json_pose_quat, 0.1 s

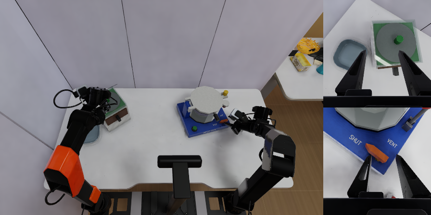R 381 -328 75, 59 47 -66, 76 -61 23, 41. L 362 323 257, 68 32 -66, 51 -85 11, 54. Camera -81 49 943, 53 -2 -85, -1 -100 2
{"right": {"position": [0.381, -0.328, 0.075], "rotation": [0.074, -0.801, -0.435, -0.406], "gripper": 0.041}, "left": {"position": [0.362, 0.323, 0.257], "rotation": [0.060, -0.871, -0.268, -0.409], "gripper": 0.054}}

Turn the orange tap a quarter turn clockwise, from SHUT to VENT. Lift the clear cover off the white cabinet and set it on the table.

{"right": {"position": [0.385, -0.332, 0.078], "rotation": [0.082, -0.783, -0.471, -0.399], "gripper": 0.040}, "left": {"position": [0.390, 0.311, 0.237], "rotation": [0.079, -0.879, -0.269, -0.385], "gripper": 0.050}}
